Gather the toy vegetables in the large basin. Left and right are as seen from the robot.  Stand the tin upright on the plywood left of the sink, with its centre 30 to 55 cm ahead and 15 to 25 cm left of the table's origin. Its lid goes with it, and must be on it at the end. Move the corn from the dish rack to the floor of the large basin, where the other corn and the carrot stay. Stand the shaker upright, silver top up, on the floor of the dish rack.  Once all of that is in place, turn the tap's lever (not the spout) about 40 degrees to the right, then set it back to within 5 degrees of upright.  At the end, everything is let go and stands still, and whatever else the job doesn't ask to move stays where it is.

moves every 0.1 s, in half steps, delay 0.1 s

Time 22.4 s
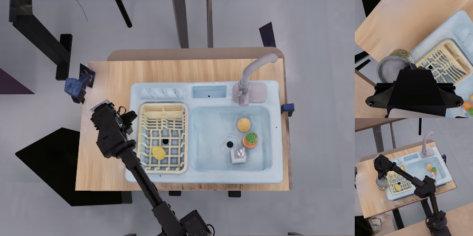C575 R446695291499600500433499426011

R431516487495470498490
R434520488497464497490
R442542487496476495490
R450560486494488496490
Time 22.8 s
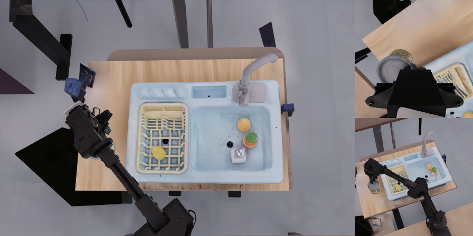C575 R433697290499600500449499414011

R457566488494494496490
R473570491
R487572488
R498564488
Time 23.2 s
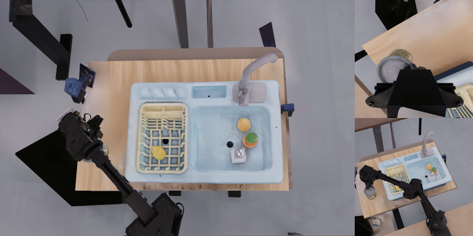C575 R426709290500600500454499411011

R499542492
R497534491497498499490
R497534492497496499490
R499532492495496498490
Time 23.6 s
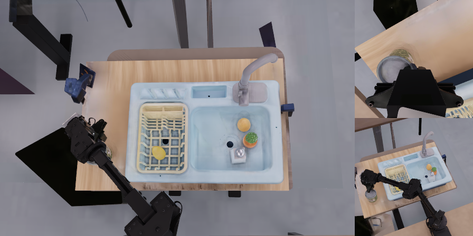C575 R426717289500600499455499411011

R497526491
R497520491
R497516492497498499490
R499518492
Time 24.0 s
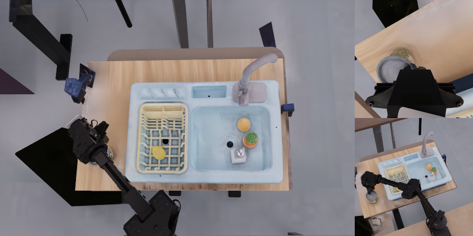C575 R426721289500600499455499411011

R498518490497496499490
R499514492
R499504496
R502500499498502501491
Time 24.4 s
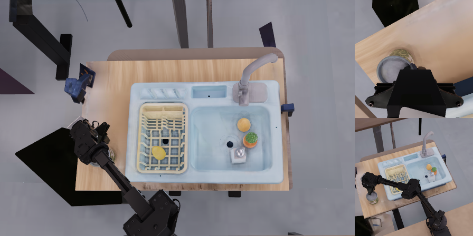C575 R426723289500600499457499410011

R503500497498502501517
R500500496498502501517
R499502496497502499513
R498502494
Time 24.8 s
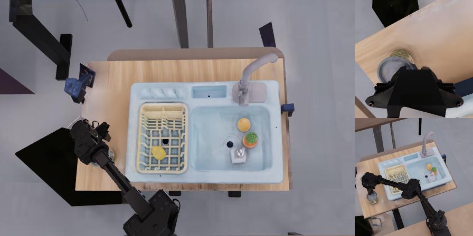C575 R426723289500600499457499410025

R500500494
R500502494
R500500494
R500500496
R500502494
R500502494
R500500494
R500500496
R500500496
R500502494
R500502494
R500500494
R500502496
R500502496
R500500494
R500502494
R500500496
R504464499498502501500
R505428502501504504500
R530412500500502506500
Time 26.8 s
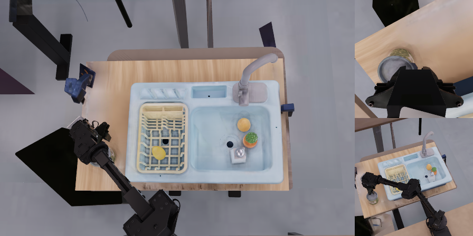C575 R426722289501600498457499410026

R552406490496498508500
R571438491496500506519
R577476489493500505519
R572498486491498503511
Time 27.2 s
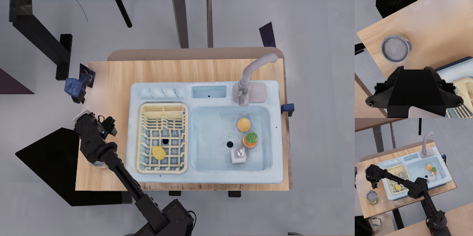C575 R436708288498600497460497409038

R571498491493500505500
R572494493496500506500
R567494492
R557496492495502504500
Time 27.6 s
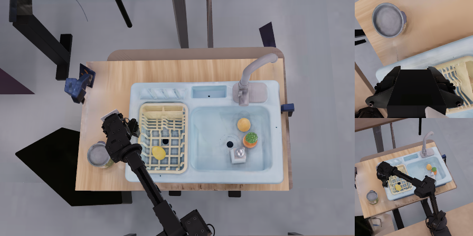C575 R450709286498600493463492408044

R544494492
R536498493
R530496493497502503500
R518496496
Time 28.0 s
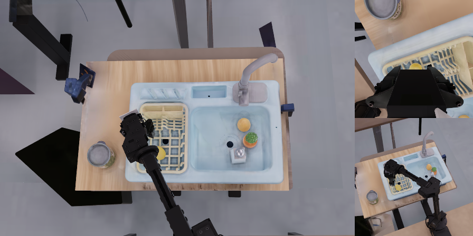C575 R458709286497600491463491407044

R515496494
R514498493
R514498493497500503500
R515498494
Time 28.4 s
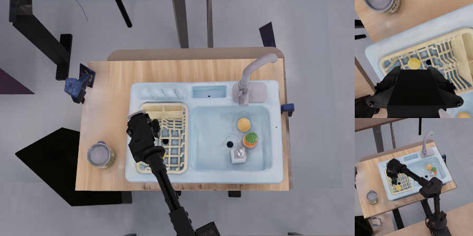C575 R462709285496599490464490407044

R511498494
R502500495496502501500
R496504495
R496504495
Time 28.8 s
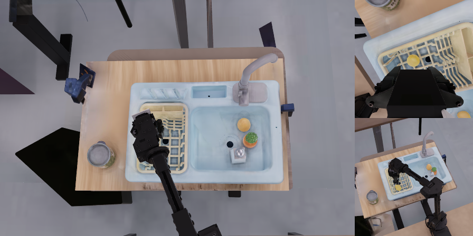C575 R464709285496599490464489407044

R496502495
R495500493
R495502493
R495502493
R496500495
R496500495
R496500495
R498502494
R498502494
R496500495
R496500495
R496500495
R498526494494500500500
R501554491491500499500
R500564487491500499500
R500566487491500499500
R500554487492502501500
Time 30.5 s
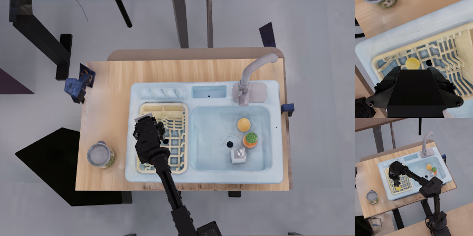C575 R464717285496599490465489407044

R500540487494502500500
R499526492
R500518494
R499512492496502501460
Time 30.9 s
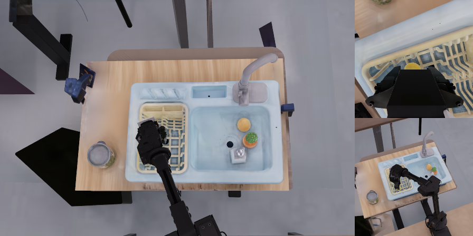C575 R464723284496599489465488407044

R498508494496502501460
R498504494496502501470
R500504494496502500475
R499504496496502501475
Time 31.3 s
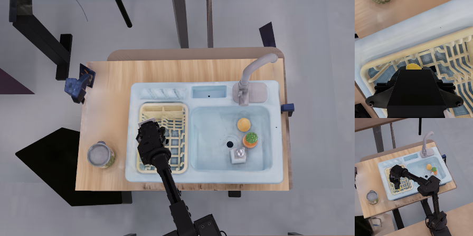C575 R464724284496599489465488407026

R499504496496500501475
R497478499499500503490
R496454501501502502490
R500426504501502504490
R498410507504500505490
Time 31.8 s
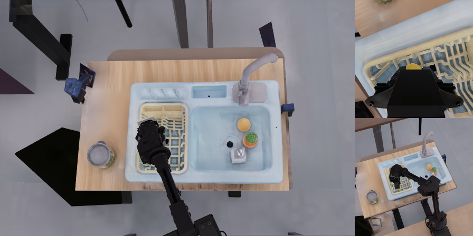C575 R463721284496599487466486407026

R500412506506500504490
R501426504
R499462498
R497490497496500501490
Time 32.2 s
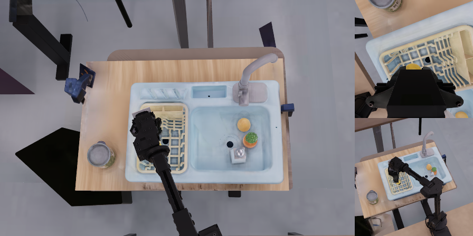C575 R463707286494599490466489407026

R498500494
R500500494
R498498494
R500498494
R500498494
R500498494
R500498494
R500498494
R500500494
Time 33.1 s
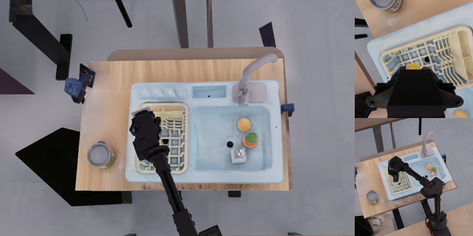C575 R463706286494599490466489407026

hold
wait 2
R525498497497512499490
R554498497497520499490
R573496503500526500490
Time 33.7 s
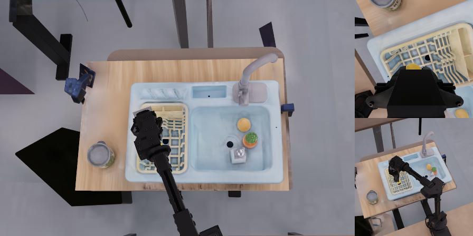C575 R466706286494599489464488408026

R579496505502530499490
R560498506503524501490
R562498505502524499490
R568496505502526499490
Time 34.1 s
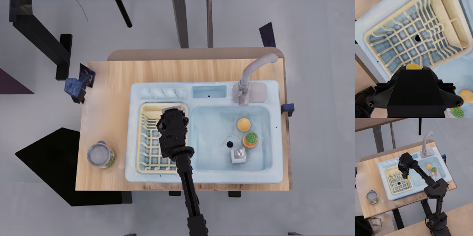C575 R479706286493599489449487415026

R557496505504522500490
R561498503502528499490
R568500505501534497490
R551500505502526499490
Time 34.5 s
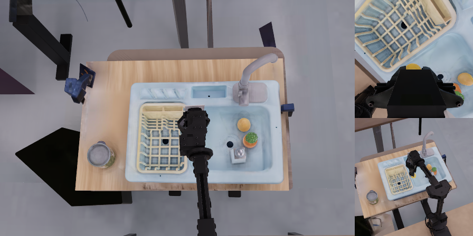C575 R490706287492599490436487425026

R543522501500522500490
R543546501497522499490
R530538500497514499490
R516546496497508499490
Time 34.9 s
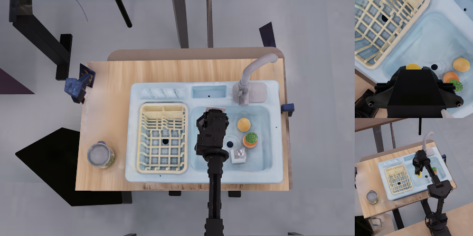C575 R499709287492599492425488435026

R503560497498504501490
R500564494494504500490
R498542494
R500534496
